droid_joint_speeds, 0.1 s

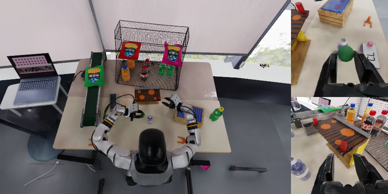R joints -44 -44 11 12 30 28 51, 399 -105 166, 54 77 -34, 83 -56 4, 31. L joints -54 58 -42 4 -47 20 -59, 308 44 140, 7 -88 -47, -100 -8 0, 26. Camera -146 44 1126, 51 -2 -86, -1 -100 2

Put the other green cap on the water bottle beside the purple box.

[-0.07, 0.00, 0.01, 0.02, 0.01, 0.10, -0.02, 0.61, 0.00, 0.00, 0.00, 0.00, 0.00, 0.00, 0.00, 1.00]
